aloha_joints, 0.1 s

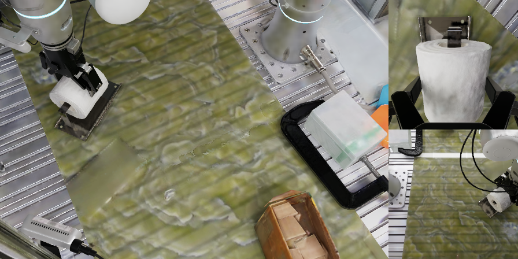R joints -1 -29 4 106 -2 45 -33, 609 -74 96, 1 0 -100, 59 -81 1, 90. Camera 629 540 990, -23 -38 -90, -88 47 3
[-0.012, -0.508, 0.072, 1.850, -0.029, 0.777, -0.581, 0.97]

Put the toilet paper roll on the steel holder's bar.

[-0.007, -0.518, 0.072, 1.841, -0.032, 0.774, -0.580, 0.82]
